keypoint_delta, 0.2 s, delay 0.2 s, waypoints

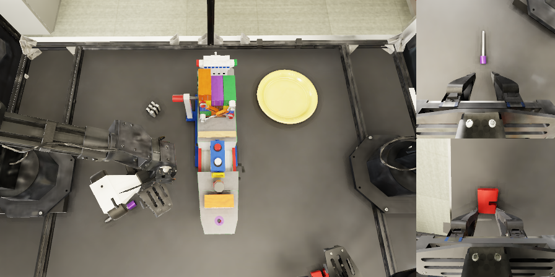R 293 672 -121, 9 100 3, -27 0 96, 36. L -171 628 63, -44 87 -25, -55 -4 83, 33. Camera 684, -1 95 32, 100 1 0

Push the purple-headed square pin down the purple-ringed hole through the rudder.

R490460511442500528462499460 L500500499503500496498500504
